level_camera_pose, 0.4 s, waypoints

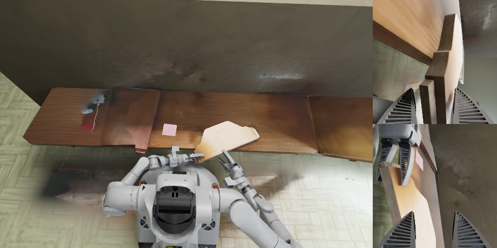R 254 1218 412, -44 22 87, 12 -95 30, 76. L 124 1347 440, 90 37 22, 36 -93 9, 79. Camera 1349, 2 89 46, 100 -2 0
R563805353456522587512405530076 L531837360590537522536407509079

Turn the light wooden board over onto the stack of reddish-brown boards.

R563805353456522587512405530078 L531836360590537522536407509012
